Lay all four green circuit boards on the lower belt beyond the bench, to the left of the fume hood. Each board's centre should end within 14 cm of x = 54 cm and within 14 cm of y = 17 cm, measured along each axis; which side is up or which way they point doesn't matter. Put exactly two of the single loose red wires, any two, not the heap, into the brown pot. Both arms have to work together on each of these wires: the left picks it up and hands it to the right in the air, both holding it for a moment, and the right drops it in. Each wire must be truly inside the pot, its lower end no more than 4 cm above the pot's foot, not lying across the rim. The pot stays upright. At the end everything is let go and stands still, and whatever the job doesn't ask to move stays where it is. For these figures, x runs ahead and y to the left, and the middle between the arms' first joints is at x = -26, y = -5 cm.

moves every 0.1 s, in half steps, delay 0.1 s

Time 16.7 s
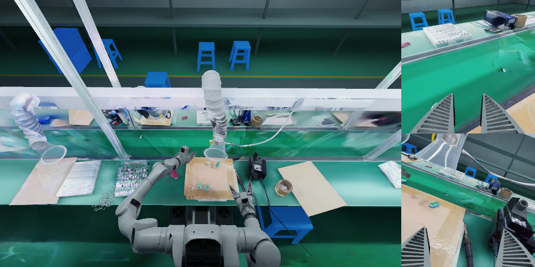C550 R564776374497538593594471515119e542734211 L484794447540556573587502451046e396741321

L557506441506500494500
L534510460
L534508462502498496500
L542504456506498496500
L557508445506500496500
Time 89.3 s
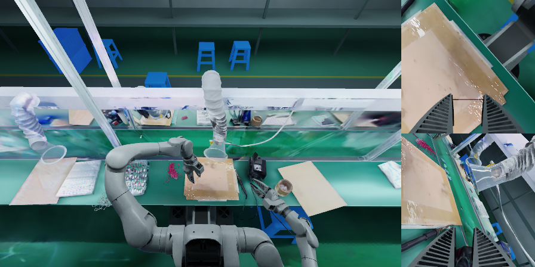C550 R581771376448527581533419548029e596744228 L494773379519597488437502422050e417651342

R452492502510490494500 L531484514494488498500
R452492502510490494500 L512496503
R436496501512488491500 L504500496e512490497
R426492500514486491500 L502498496e512488497
R452490502510490494500 L502496500
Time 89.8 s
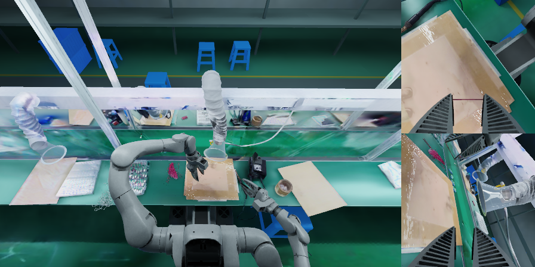C550 R564771375441523577521412543029e592748230 L498771381521597486443501418050e422650343

R454490502510490494500 L504496498
R436496501512488493500 L502498498
R426492500514486491500
R452490502510490494500
R452490502510490494500
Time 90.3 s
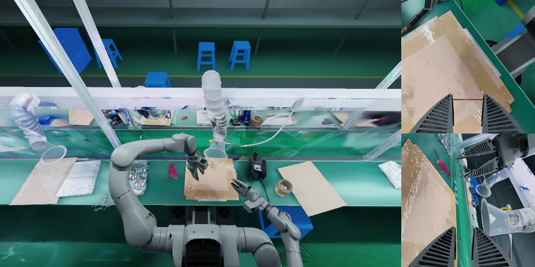C550 R549771375435520573511407536029e589753233 L499771381521597486443501418050e422649343

R436496501512486491500 Le510488496
R426490500514484491500 Le512488495
R454490502510490494500 L502498504
R454492502510492494500
R436496501512488491500
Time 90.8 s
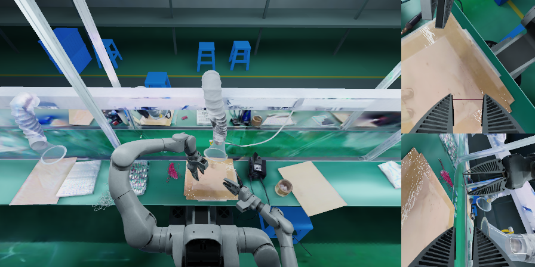C550 R535770375429519568501404528029e587757237 L499770381521597486443501418050e423648342

R426490500514484491500
R452490502510490494500
R452492502510490494500
R436496501512488493500
R428490502514486491500
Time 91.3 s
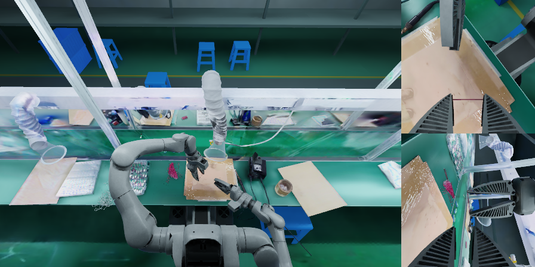C550 R519770375423519561491402519029e585761242 L499771381521597486443501418050e424648342

R454490504510490494500e503510522 Le508490496
R455496514506494496500 Le510490496
R449504522504496496500 L502496502
R455500526506496496500
R465500524506498496500
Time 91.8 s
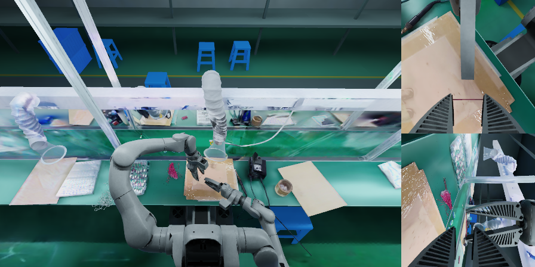C550 R504770376419518556485402511029e583765248 L499771381521597486443501418050e425647342

R479502519
R485502517
R485504517
R487504517
R491504516
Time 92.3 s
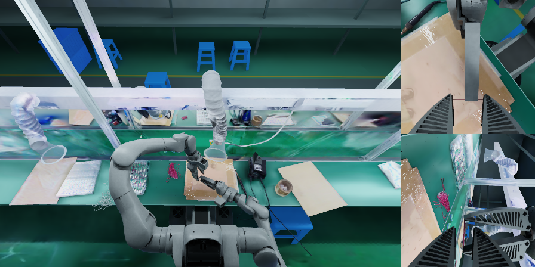C550 R498771380419518555484402508029e580768253 L499770381521597486443501418050e425646342

R493504514
R495504512
R495504512 Le508492496
R495504512 Le510490496
R495504512
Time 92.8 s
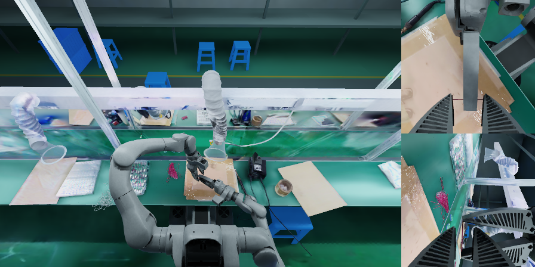C550 R495771382419518555484402508029e578769255 L499771381521597486443501418050e426646342

R498504510
R502504506
R504504504
R504504504
R504504504
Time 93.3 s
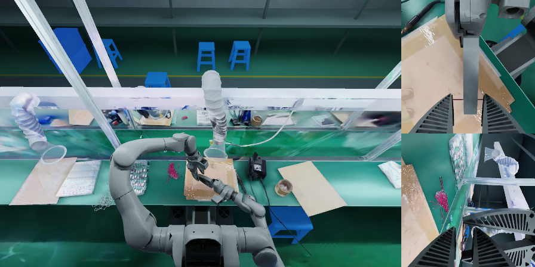C550 R494771383419518556484402508029e578769255 L499770381521597486443501418050e426645342

R504502504
hold
hold
hold
hold
R500500500500500500471
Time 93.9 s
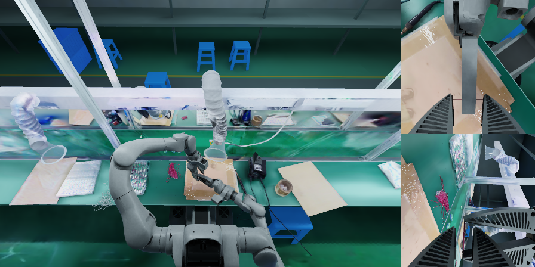C550 R495772383419518556484402509029e578769255 L499770381521597486443501418050e426645341

R500500500500500500471
R500500500500500500491
hold
hold
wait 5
L498500500500500500514
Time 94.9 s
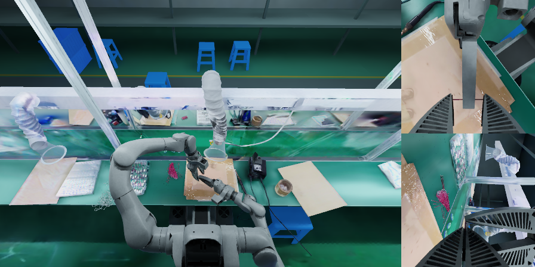C550 R495772383419518556484402509001e578769255 L499770381522597486443501418050e426645341

L498500500500500500513
L500500500500500500508
hold
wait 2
L494480502
L490462506
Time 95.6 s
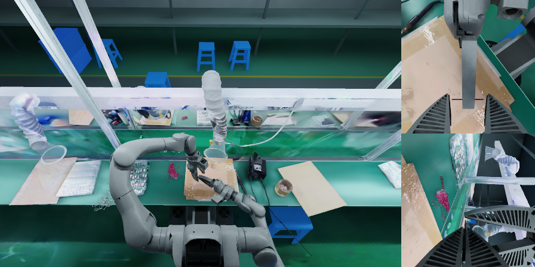C550 R495772383419518556484402509001e578769255 L499770381521597486443501418060e426645341

R525496489498502502500 L474448507
R547494480496504504500 L462442506
R537502480 L468460506
R541506482494504504500 L486484505
R561502489490510508500 L496498500
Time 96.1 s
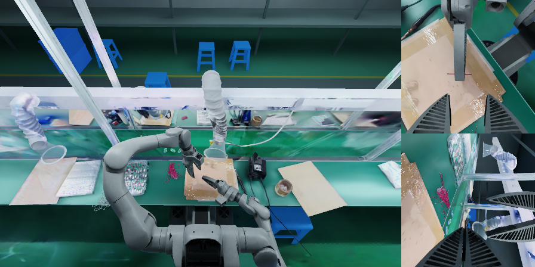C550 R502770382420517558487401511001e580767251 L493760382522597486443501418060e421641336

R571508489486512507500
R549512490490508504500 Le512490495
R550514492490510504500 Le514488495
R566508495488512507500 L502496502
R576512496486514509500
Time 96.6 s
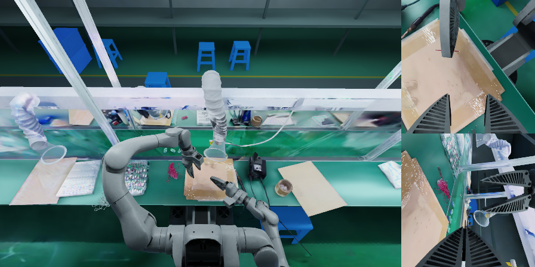C550 R517769380425516564496402520001e583763244 L492760382521597486443501418060e422640336

R552514495490510506500
R550514494488510503500
R566508495486514507500 Le514488495
R574510494486514507500 Le516488495
R550512494490510504500 L502496502
